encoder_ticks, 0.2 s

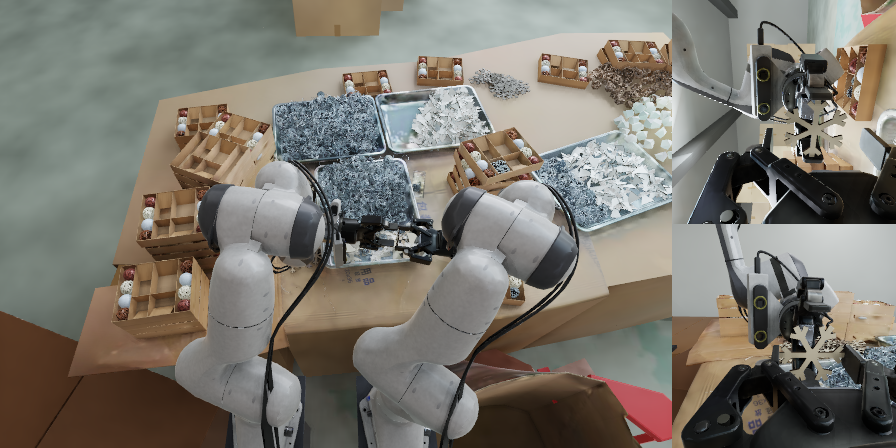R joints -37 31 -3 -126 62 77 16, 424 -199 171, 16 99 1, 99 -16 2, 66. L joints -21 30 9 -129 -97 87 66, 430 -194 171, -14 -99 0, -1 0 -100, 88. Camera -154 -38 1142, 54 2 -84, 0 -100 -2
1624,2401,2019,609,2750,2926,2234,66,1806,2384,2153,579,947,3041,2803,88

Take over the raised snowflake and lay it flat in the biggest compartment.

1624,2400,2018,610,2750,2925,2253,26,1806,2384,2153,579,947,3041,2803,87
